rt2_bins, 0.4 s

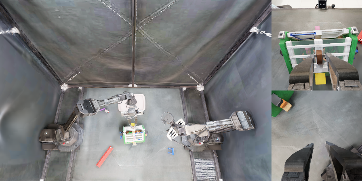R 26 -245 168, 24 24 -94, 71 -70 0, 22. L 54 -2 133, -86 -8 -50, -9 100 -1, 20. Camera -208 8 1243, 44 -2 -90, 0 -100 3

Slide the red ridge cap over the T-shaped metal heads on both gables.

0 128 128 128 128 128 128 165 144 130 145 132 127 130 174
